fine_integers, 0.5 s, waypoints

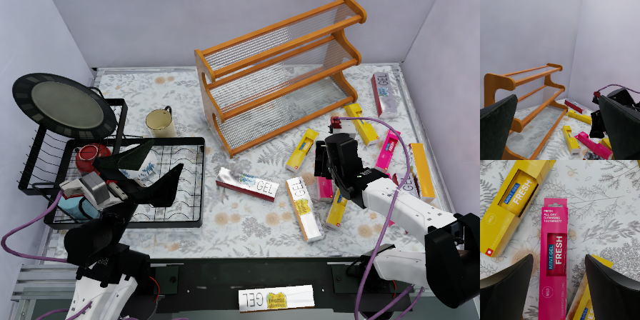R 308 -222 77, 78 -4 -62, -3 -100 2, 59. L 168 187 362, 64 -51 58, -69 -71 13, 91. Camera -183 23 941, 50 1 -86, -1 -100 -2
30832,-22163,7746,28002,-310,13544,5893,16833,18734,36219,11449,-2990,20940,9080

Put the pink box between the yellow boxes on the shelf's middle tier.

29814,-21614,7835,27805,-730,13789,5820,16831,18738,36228,11446,-2990,20945,9080
